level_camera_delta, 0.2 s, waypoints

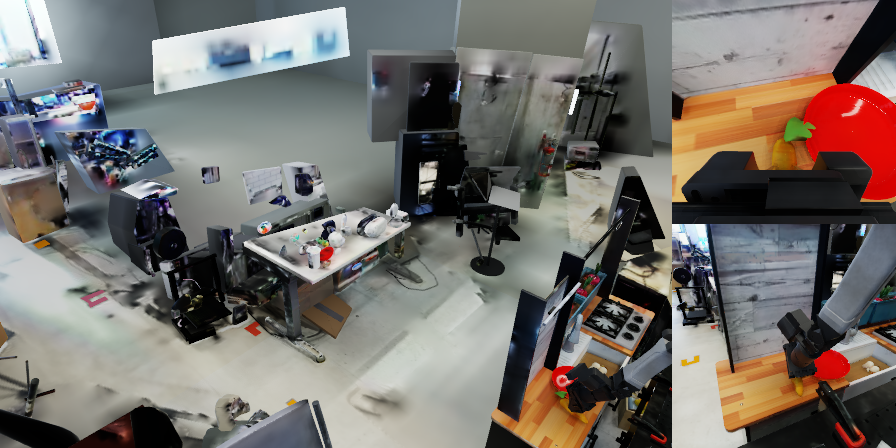R 892 1424 1137, -34 78 53, 84 0 55, 24. Camera 1551, 0 49 87, 100 0 0

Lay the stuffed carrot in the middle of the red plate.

R501500499499500499494
